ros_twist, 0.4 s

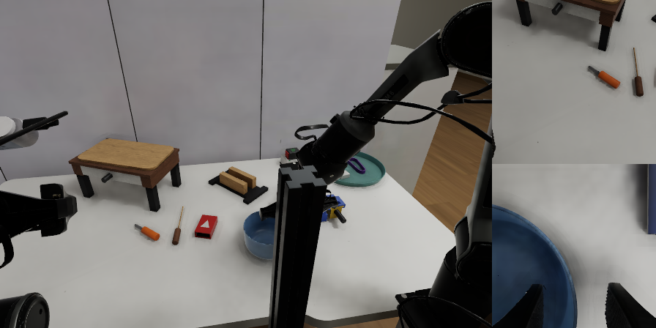R 249 -124 54, 38 0 -92, 5 -100 2, 35. L 110 290 264, 84 -8 -54, -5 -100 6, 100. Camera -224 70 498, 85 -16 -50, -18 -98 0

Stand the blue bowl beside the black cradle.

right_twist: {linear: {x: 0.000, y: 0.000, z: 0.000}, angular: {x: 0.00, y: 0.00, z: 0.00}}
right_gripper: {position: 0.036}
left_twist: {linear: {x: 0.000, y: 0.000, z: 0.000}, angular: {x: 0.00, y: 0.00, z: 0.00}}
left_gripper: {position: 0.100}
